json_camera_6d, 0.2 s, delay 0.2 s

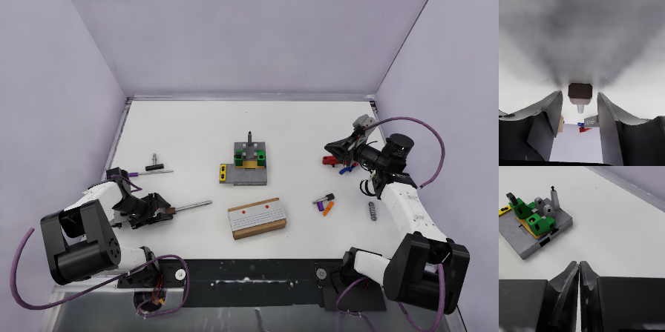R 252 -63 788, -70 -50 50, 70 -61 37, 0. L -287 161 875, 31 41 86, -29 -82 50, 42. Camera 853, 1 -51 -86
{"right": {"position": [0.252, -0.063, 0.788], "rotation": [-0.120, -0.614, -0.780, 0.700, -0.610, 0.372], "gripper": 0.000}, "left": {"position": [-0.287, 0.161, 0.875], "rotation": [-0.907, 0.398, 0.135, -0.285, -0.818, 0.499], "gripper": 0.042}}

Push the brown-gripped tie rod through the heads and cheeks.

{"right": {"position": [0.252, -0.063, 0.788], "rotation": [-0.119, -0.615, -0.780, 0.700, -0.609, 0.373], "gripper": 0.000}, "left": {"position": [-0.287, 0.159, 0.876], "rotation": [-0.905, 0.401, 0.140, -0.289, -0.824, 0.488], "gripper": 0.042}}
